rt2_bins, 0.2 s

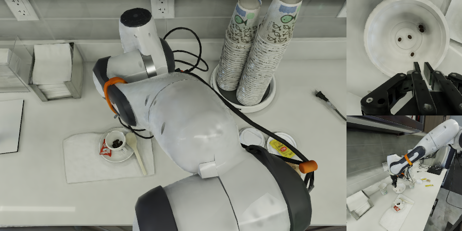R 666 316 89, 2 0 -100, -66 76 -1, 15. Camera 204 157 893, 44 7 -89, 14 -99 -1

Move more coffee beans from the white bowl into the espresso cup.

0 134 125 128 128 128 131 211
